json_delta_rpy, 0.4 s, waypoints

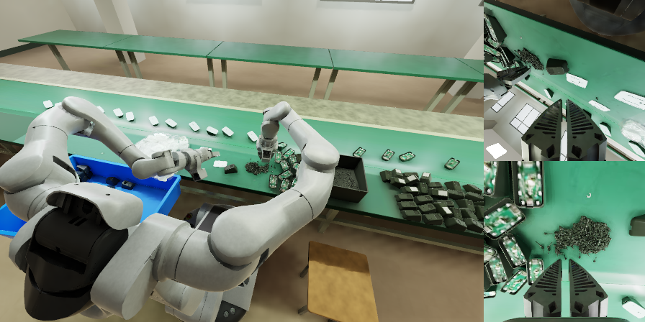R 658 -177 24, 33 5 -94, -16 99 0, 17. L 544 54 93, 82 -18 -55, -14 86 -50, 9. Camera -82 -273 751, 67 21 -71, 30 -95 1

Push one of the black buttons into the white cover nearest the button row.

{"right": {"position": {"x": 0.3, "y": 0.5, "z": -8.5}, "rotation": {"roll": 0.2, "pitch": -0.1, "yaw": -0.4}}, "left": {"position": {"x": 0.0, "y": 0.0, "z": 0.1}, "rotation": {"roll": -0.1, "pitch": 0.0, "yaw": 0.0}}}
